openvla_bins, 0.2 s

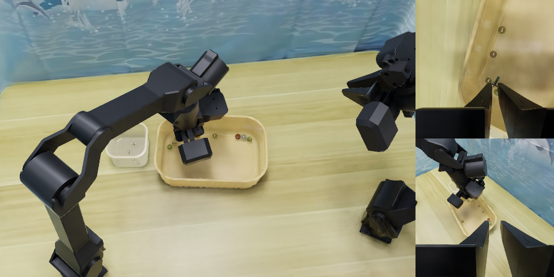R 219 -75 675, -65 -11 76, 57 -73 38, 13. L -47 -24 972, 0 24 97, 29 93 -23, 5. Camera 935, -1 -47 -88

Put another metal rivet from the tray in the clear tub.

128 128 128 128 128 128 42 128 128 128 128 128 128 2
